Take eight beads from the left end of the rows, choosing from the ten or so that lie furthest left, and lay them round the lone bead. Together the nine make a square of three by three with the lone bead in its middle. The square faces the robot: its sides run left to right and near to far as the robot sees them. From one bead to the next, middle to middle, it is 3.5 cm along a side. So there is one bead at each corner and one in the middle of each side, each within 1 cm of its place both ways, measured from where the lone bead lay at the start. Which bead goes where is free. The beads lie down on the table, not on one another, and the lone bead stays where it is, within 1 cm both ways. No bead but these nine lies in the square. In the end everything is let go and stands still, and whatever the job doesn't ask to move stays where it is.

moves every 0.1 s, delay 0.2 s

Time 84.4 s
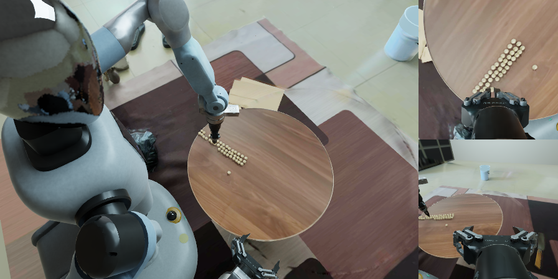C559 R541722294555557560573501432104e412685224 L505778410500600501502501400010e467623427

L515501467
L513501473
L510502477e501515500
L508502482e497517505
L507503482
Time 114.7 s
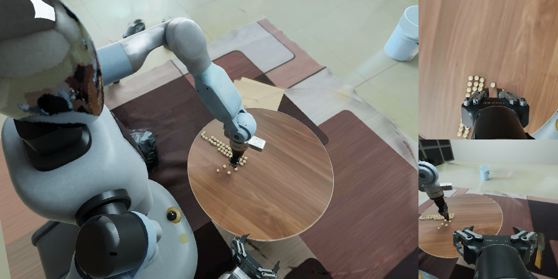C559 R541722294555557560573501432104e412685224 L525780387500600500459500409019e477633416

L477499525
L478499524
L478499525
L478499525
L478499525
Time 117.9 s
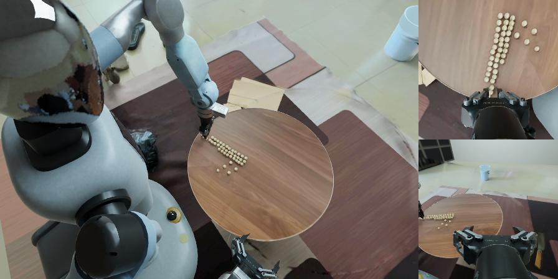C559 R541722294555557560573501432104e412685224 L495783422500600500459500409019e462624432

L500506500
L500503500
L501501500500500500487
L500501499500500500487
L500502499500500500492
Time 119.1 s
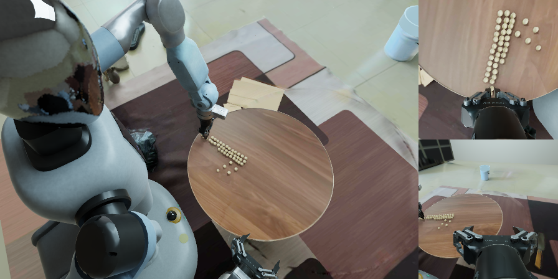C559 R541722294555557560573501432104e412685224 L495783422500600500459500409010e463624431

L510487472
L512494467
L512498465
L511500465
L510501465
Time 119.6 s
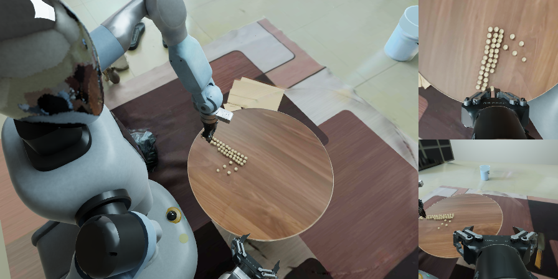C559 R541722294555557560573501432104e412685224 L500778410501600501460501408010e465621428

L511501464e508511493
L511500464e507512494
L511500464
L512500466
L512500468
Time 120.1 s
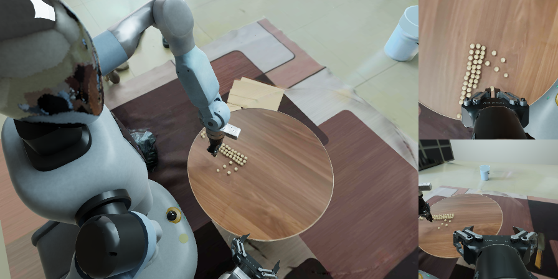C559 R541722294555557560573501432104e412685224 L506778392500600500460501408010e471625423

L510501472e506512493
L509501476e504513497
L506504481
L506505484
L503506490
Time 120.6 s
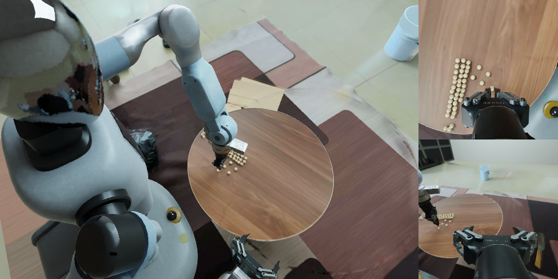C559 R541722294555557560573501432104e412685224 L511779379500600500459500409010e475630419

L502507492
L501508496
L501507497e498512503
L501507499e496512505
L500507499
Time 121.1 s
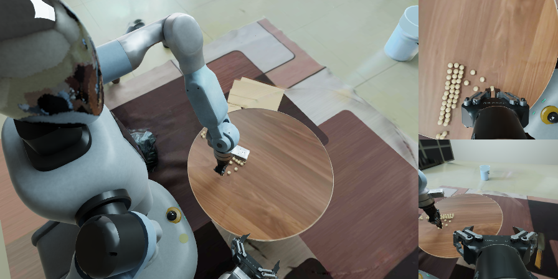C559 R541722294555557560573501432104e412685224 L512782376500600500459501409010e477634416

L500507500
L500507501
L500505500
L500503500
L500502501500500500514
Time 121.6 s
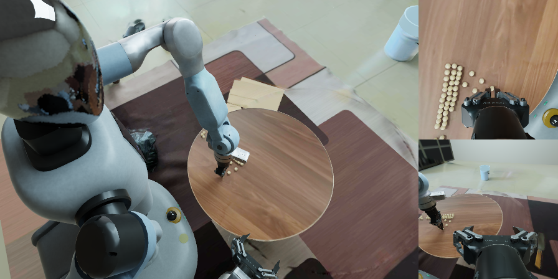C559 R541722294555557560573501432104e412685224 L512785375500600500460500409010e476637417

L500501501500500500510
L500501501500500500506
hold
hold
hold
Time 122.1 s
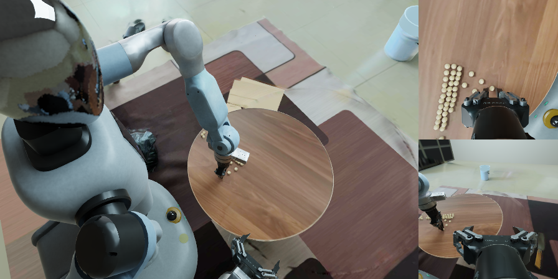C559 R541722294555557560573501432104e412685224 L512786376500600500459500409019e476637418

hold
L499493500
L499485501
L498481509
L495481517
L490488526
L487495531
L486498533
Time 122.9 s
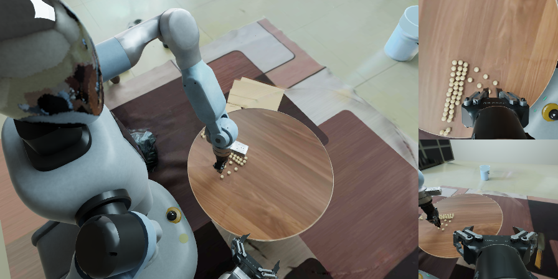C559 R541722294555557560573501432104e412685224 L510779382501600500459500409019e472632422

L487498532
L487498532
L487499532
L487499533e491487507
L487498533e493486505
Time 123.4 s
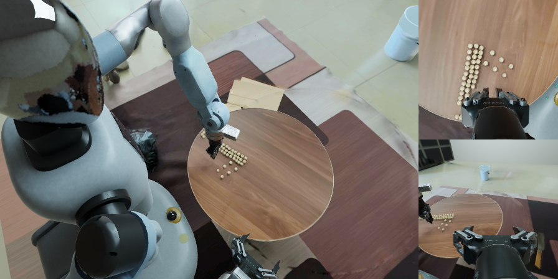C559 R541722294555557560573501432104e412685224 L503779398500600500459500409019e465627430

L488498533
L489498531
L491499526
L493499524e498492500
L495500519e502492497
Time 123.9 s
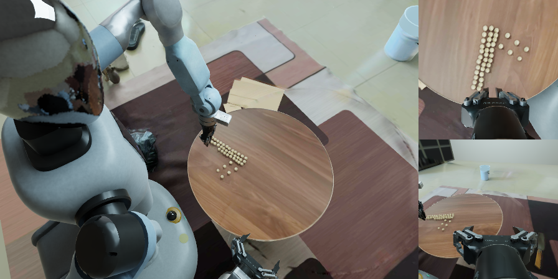C559 R541722294555557560573501432104e412685224 L496779413500600500459500409019e460623433

L496500517
L497501513
L497501511
L498501509
L499501508e504498496
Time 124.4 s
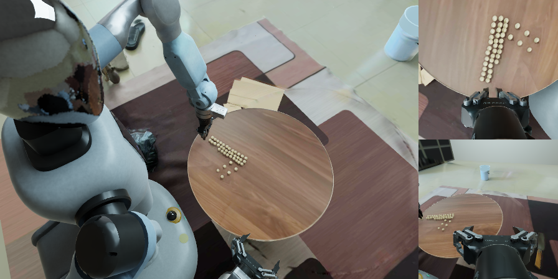C559 R541722294555557560573501432104e412685224 L494780420500600500459500409019e459621434

L499502507e505498496
L499501508
L499501507
L498502507
L499502504
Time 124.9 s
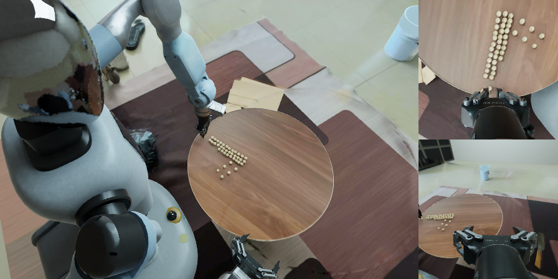C559 R541722294555557560573501432104e412685224 L493781423500600500459500409019e460621433

L499501502
hold
hold
L500503500
L500506500
L500507499
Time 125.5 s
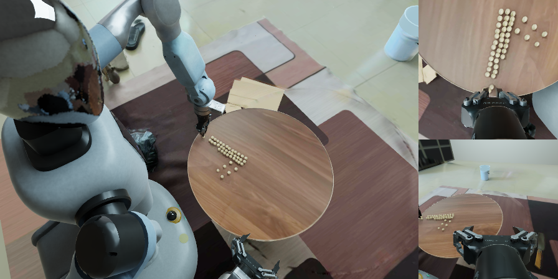C559 R541722294555557560573501432104e412685224 L492782425500600500460500409019e460622434

L501507499
L502507500
L502507499
L502504499
L502502498
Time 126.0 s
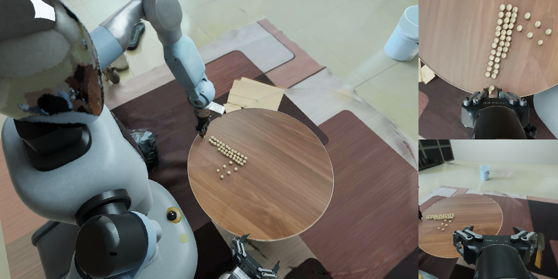C559 R541722294555557560573501432104e412685224 L492785425500600500460500408019e460625434

L502500499500500500487
L502500498500500500487
L502500498500500500492
L501500498
hold
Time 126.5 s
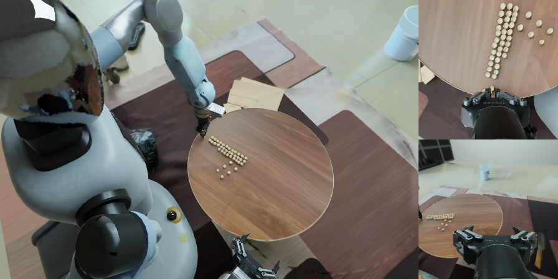C559 R541722294555557560573501432104e412685224 L492786425500600500459500409010e461625433

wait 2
L500493500
L500485500
L507480494
L512481488
L519488479499499499500
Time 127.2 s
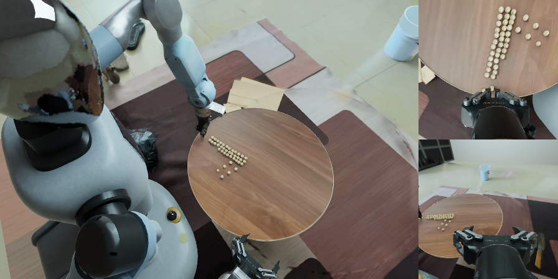C559 R541722294555557560573501432104e412685224 L493782424499600500460500408010e461623433

L522494475500498499500
L523498473500496500500
L522500472499494500500
L523500475500494500500
L523500474500494500500
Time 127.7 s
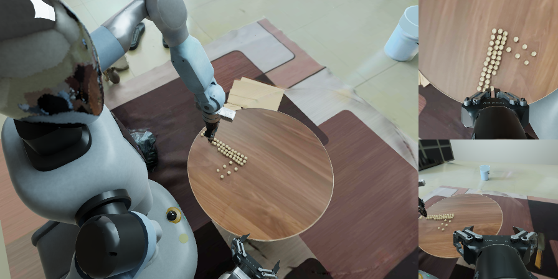C559 R541722294555557560573501432104e412685224 L503778411500600500466500406010e466622428

L524500473500494499500
L522500474500494499500
L522500474500495500500e508513492
L523500474500494500500e508515493
L524501472499493499500
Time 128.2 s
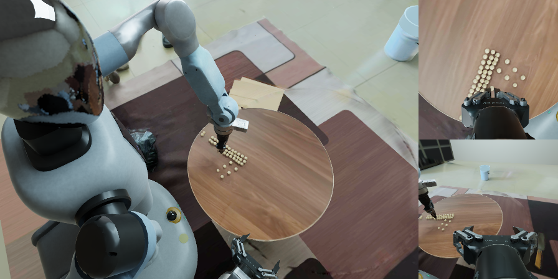C559 R541722294555557560573501432104e412685224 L514778398499600500477500403010e472626422

L523500473500494499500
L522500476500494500500
L522500476500494500500e506517491
L519501481500494499500e503518496
L515502480499494500500
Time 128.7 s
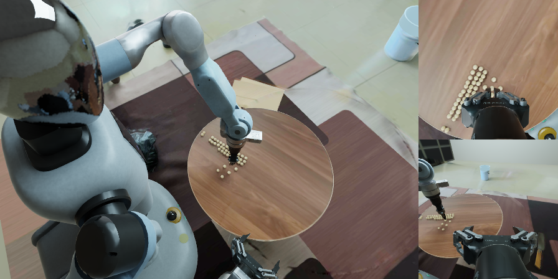C559 R541722294555557560573501432104e412685224 L525778385500600501489501401010e477633416

L512504487500494500500
L511505489500494499500e499518499
L508507494500494499500e495521504
L505508493499495500500
L503507497
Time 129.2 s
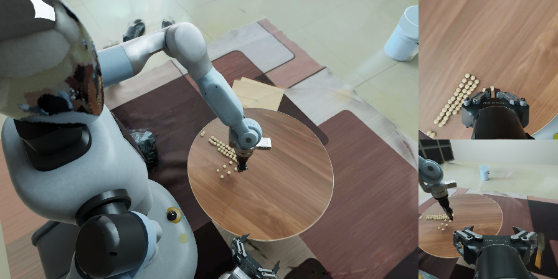C559 R541722294555557560573501432104e412685224 L531780378500600500500500400010e478640414

L502506499
L501507500e495514505
L501507501e494516505
L499508500
L500507501
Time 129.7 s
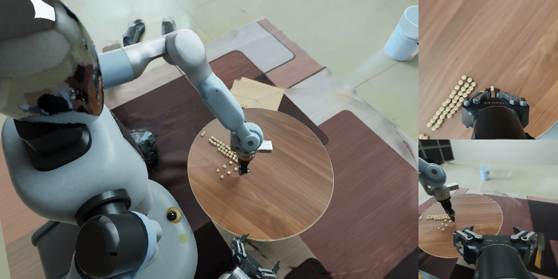C559 R541722294555557560573501432104e412685224 L531784377500600500502500400010e477646414

L500505501
L501502500
L501501501500500500510
L501501501500500500510
L500501501500500500508
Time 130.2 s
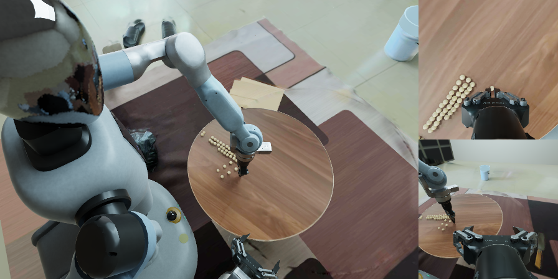C559 R541722294555557560573501432104e412685224 L532786377500600500502500400011e476649415

hold
hold
hold
L499493501
L499486501
L497480508
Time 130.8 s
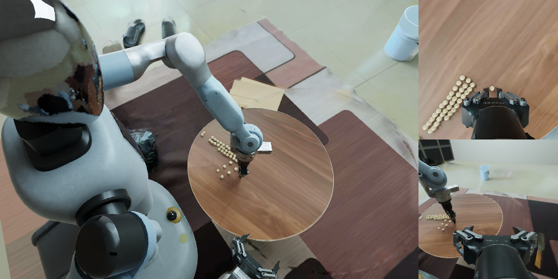C559 R541722294555557560573501432104e412685224 L531785377499600500502500400019e476648416

L492479513
L485487520e483490524
L482494523500498499500e481494524
L479498524500495500500
L479498525500495500500
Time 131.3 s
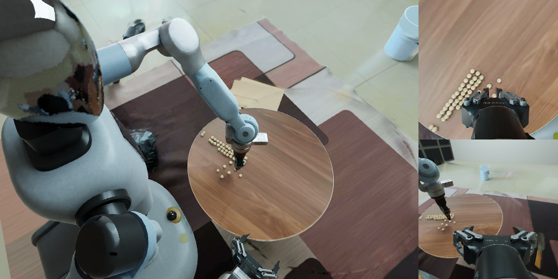C559 R541722294555557560573501432104e412685224 L525779385500600500503500400019e470643424

L479498527500495500500
L479498527500495500500
L480498526500495500500
L480498527500494500500
L480498527500494499500e485486513
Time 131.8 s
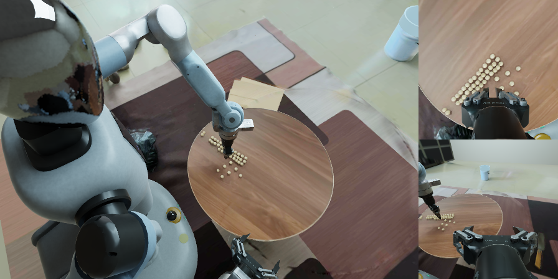C559 R541722294555557560573501432104e412685224 L514779398500600500513500401019e460640434

L480499526500495499500e486485511
L479498527501495500500
L479498528501494500500
L481498526500494500500
L482499524500495500500
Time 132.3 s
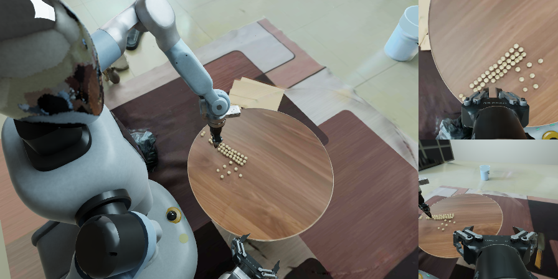C559 R541722294555557560573501432104e412685224 L503779412500600500523500403019e452635440

L486499521500495500500
L488499518500494500500e491491505
L491500515500494499500e495491503
L492500513501495499500
L492501510501495500500
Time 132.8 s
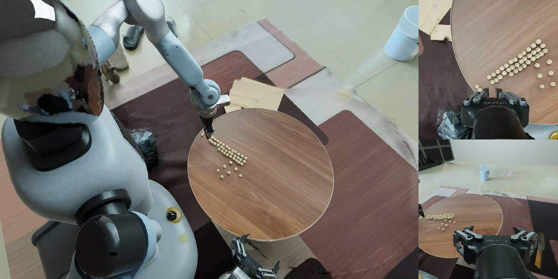C559 R541722294555557560573501432104e412685224 L495779421500600499532499405019e444633445

L494501508500494500500
L496501507500494500500
L496502507500494500500
L497503506500495500500
L496503507500496500500
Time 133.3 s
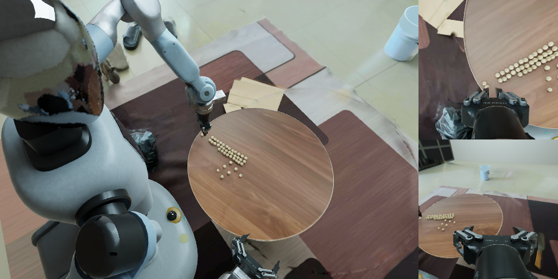C559 R541722294555557560573501432104e412685224 L492780425500600500541500409019e441632446

L497503506
L496503506
L498502504
L499500503
hold
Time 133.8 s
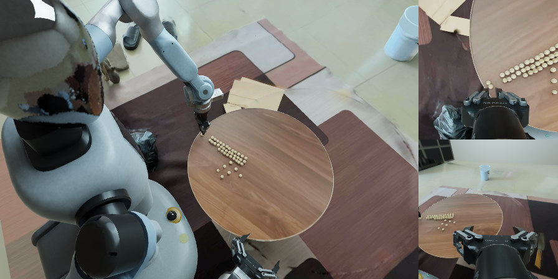C559 R541722294555557560573501432104e412685224 L490781427500600500544500410019e440633447

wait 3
L501503501
L501505501
L500508500
L500508500
L500508500
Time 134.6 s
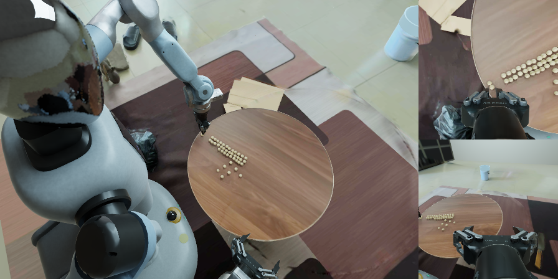C559 R541722294555557560573501432104e412685224 L490783428500600500544500410019e440634447

L500508500
L500506499
L500503499
L501501500500500500488
L501501500500500500488
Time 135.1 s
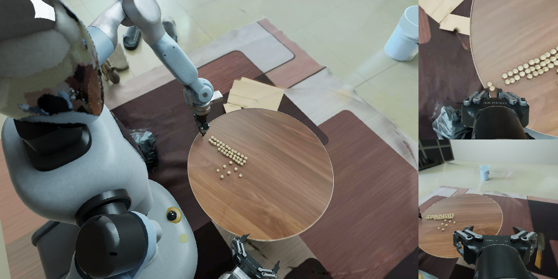C559 R541722294555557560573501432104e412685224 L490786428500600500544500410019e441636446

L500501499500500500492
hold
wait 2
L500493499
L500485499
L506480492
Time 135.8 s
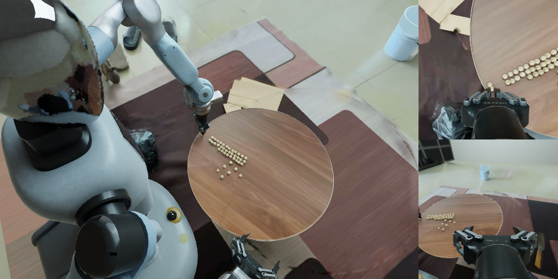C559 R541722294555557560573501432104e412685224 L490785428500600500544500410010e442635446

L512480484
L518487474
L521493471
L520497469e511513494
L519499469e508518495
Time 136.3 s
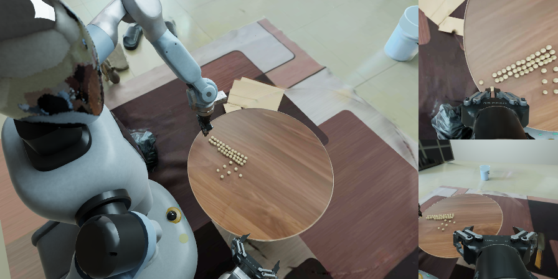C559 R541722294555557560573501432104e412685224 L496778419500600500544500410010e444633444

L519500467
L521500468
L520500470
L520499471e508523493
L520499471e504528494
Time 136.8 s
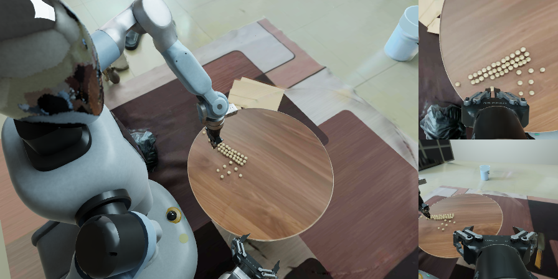C559 R541722294555557560573501432104e412685224 L505778403500600500544500410010e452640440

L520500467
L520500468
L521499470e510523487
L519500472e505529488
L518500469
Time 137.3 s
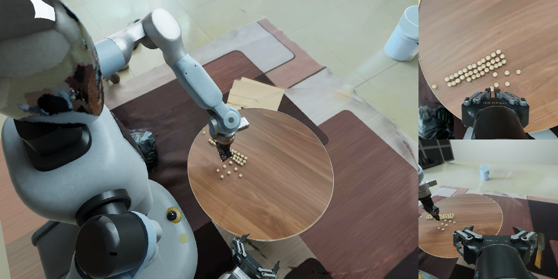C559 R541722294555557560573501432104e412685224 L515778388500600501544501410010e458649434

L516500474
L515500480e503523488
L511503486e497528491
L508505484
L506506490
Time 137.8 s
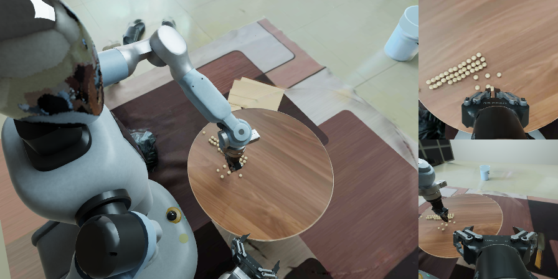C559 R541722294555557560573501432104e412685224 L522779376500600500544500410010e461660428

L505507494e497517493
L503507498e494520495
L501507496
L501506499
L501506500
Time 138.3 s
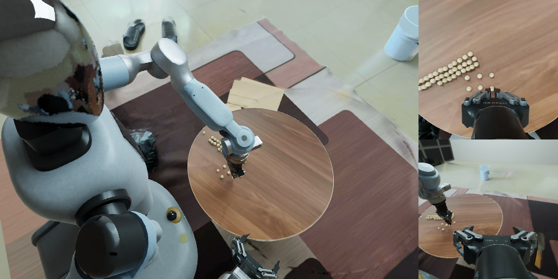C559 R541722294555557560573501432104e412685224 L524782373500600500544500410010e461669424

L500507501e495512497
L500508501e494513497
L499505499
hold
L501500501500500500509
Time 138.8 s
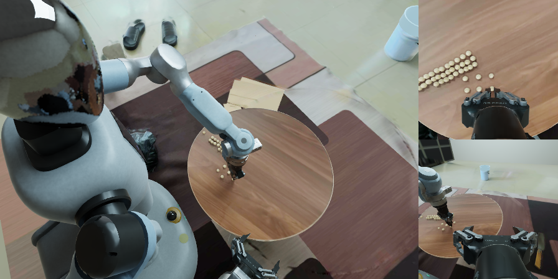C559 R541722294555557560573501432104e412685224 L524786373500600500544500410010e460672423

L501500501500500500509
L501500501500501500507
hold
hold
hold
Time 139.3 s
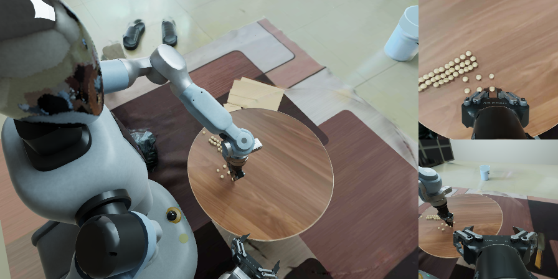C559 R541722294555557560573501432104e412685224 L524786373500600500544500410018e459672423

L500492500
L500485500
L497481508
L493482517
L488489525
L485494527e477497520
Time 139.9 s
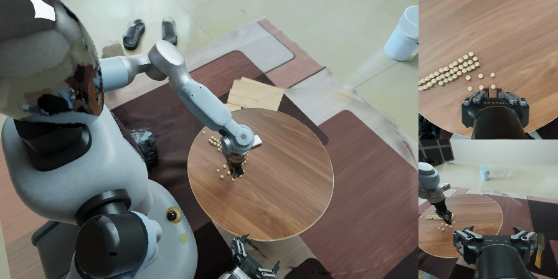C559 R541722294555557560573501432104e412685224 L523780376500600500544500410018e456670427

L483498530e475498519
L482500528
L482500528
L482500529
L483499530
